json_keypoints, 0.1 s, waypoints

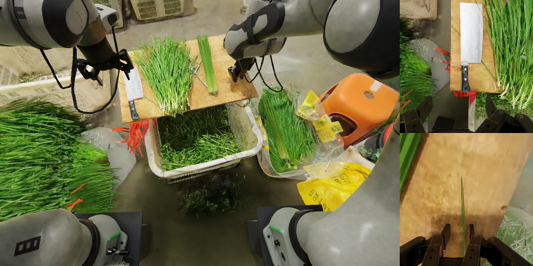R 633 -215 8, -1 1 -100, 52 -85 -1, 34. L 482 255 186, 0 0 -100, 26 -97 0, 84. Camera 59 0 699, 40 -4 -92, -4 -100 2
{"right": {"points": [634.3, -216.4, 128.4, 619.3, -192.4, 8.7, 647.6, -238.5, 8.2]}, "left": {"points": [481.2, 254.9, 306.0, 495.3, 204.3, 186.3, 468.1, 304.7, 185.8]}}

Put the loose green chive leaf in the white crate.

{"right": {"points": [642.8, -214.9, 122.2, 627.8, -192.1, 2.3, 655.5, -238.1, 2.1]}, "left": {"points": [481.6, 255.2, 306.4, 495.7, 204.1, 186.7, 468.7, 305.1, 186.1]}}
